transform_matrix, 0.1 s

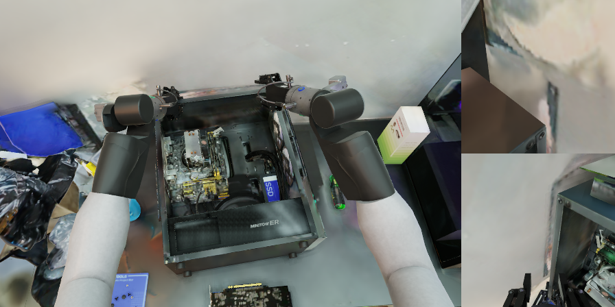R 658 -76 286, 70 44 -57, -61 -5 -79, 33. L 704 136 202, 67 -30 -68, 72 5 69, 12. Camera 138 32 878, 50 -3 -86, -6 -100 0
right matrix: 0.373 -0.611 0.699 0.658 -0.899 -0.051 0.436 -0.076 -0.231 -0.790 -0.568 0.286; gripper: 0.033
left matrix: 0.174 0.721 0.670 0.704 0.952 0.052 -0.302 0.136 -0.253 0.691 -0.678 0.202; gripper: 0.012

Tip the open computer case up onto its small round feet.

right matrix: 0.373 -0.610 0.699 0.658 -0.899 -0.051 0.436 -0.076 -0.230 -0.791 -0.567 0.286; gripper: 0.032
left matrix: 0.201 0.666 0.718 0.705 0.948 0.053 -0.314 0.129 -0.248 0.744 -0.620 0.241; gripper: 0.000
